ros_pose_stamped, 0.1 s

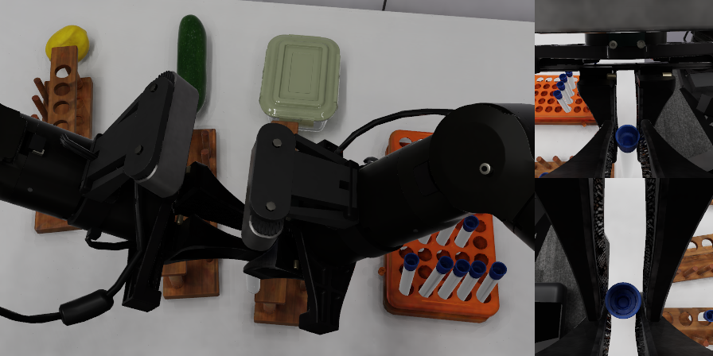R 202 -3 265, -2 61 -79, 100 1 -1, 12. L 203 10 301, 0 -84 -54, -100 0 1, 15. Camera 11 -25 739, 49 5 -87, 9 -100 0
right_pose: {position: {x: 0.2021, y: -0.0032, z: 0.2650}, orientation: {x: -0.667, y: -0.672, z: -0.222, w: 0.234}}
right_gripper: {position: 0.0117}
left_pose: {position: {x: 0.2026, y: 0.0100, z: 0.3011}, orientation: {x: 0.621, y: -0.619, z: 0.338, w: 0.343}}
left_gripper: {position: 0.0146}

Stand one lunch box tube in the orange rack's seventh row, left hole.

right_pose: {position: {x: 0.2018, y: -0.0034, z: 0.2661}, orientation: {x: -0.667, y: -0.672, z: -0.222, w: 0.234}}
right_gripper: {position: 0.0046}
left_pose: {position: {x: 0.2026, y: 0.0100, z: 0.3011}, orientation: {x: 0.620, y: -0.620, z: 0.338, w: 0.343}}
left_gripper: {position: 0.0303}
